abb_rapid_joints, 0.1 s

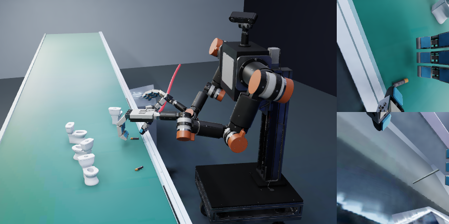R joints 113 -86 21 36 -66 -105 -12, 560 -495 -80, 69 15 -71, -16 99 4, 141, tips -102 -34 149, -164 -200 127, -135 -219 125, -105 -237 123. L joints -108 -92 -94 85 -48 -23 -128, 709 273 44, 8 0 -100, 95 30 8, 52, tips -101 61 138, -107 128 140, -79 141 138, -50 154 133. Torso joints 455. Base. Head 46 40. Camera 763 2140 840, -11 -93 -34, -99 12 0
T_ROB_R: MoveAbsJ [113.3,-86.1,21.5,35.9,-65.8,-104.7,-12.4], vmax, fine, tool0;
T_ROB_R: g_MoveTo 141.5;
T_ROB_R: Set_thumb [-101.6,-33.9,149.4];
T_ROB_R: Set_index [-163.7,-200.2,126.9];
T_ROB_R: Set_middle [-134.7,-218.8,124.8];
T_ROB_R: Set_ring [-105.3,-236.9,122.8];
T_ROB_L: MoveAbsJ [-108.1,-91.9,-94.5,85.5,-47.7,-22.8,-128.0], vmax, fine, tool0;
T_ROB_L: g_MoveTo 52.4;
T_ROB_L: Set_thumb [-101.0,61.3,138.1];
T_ROB_L: Set_index [-107.0,128.0,140.3];
T_ROB_L: Set_middle [-78.7,141.5,137.9];
T_ROB_L: Set_ring [-49.9,153.6,132.8];
Set_torso [454.9];
Set_base [0.0,0.0,0.0];
Set_head [45.6,39.9];

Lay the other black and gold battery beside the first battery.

T_ROB_R: Set_thumb [-101.6,-33.8,149.5];
T_ROB_R: Set_ring [-105.3,-236.8,122.8];
T_ROB_L: MoveAbsJ [-109.7,-90.9,-89.8,81.1,-51.0,-19.1,-126.8], vmax, fine, tool0;
T_ROB_L: g_MoveTo 56.3;
T_ROB_L: Set_thumb [-100.7,61.3,138.1];
T_ROB_L: Set_index [-107.2,128.2,140.3];
T_ROB_L: Set_middle [-78.3,140.8,137.7];
T_ROB_L: Set_ring [-49.6,153.0,132.5];
Set_base [0.0,-0.1,-0.1];
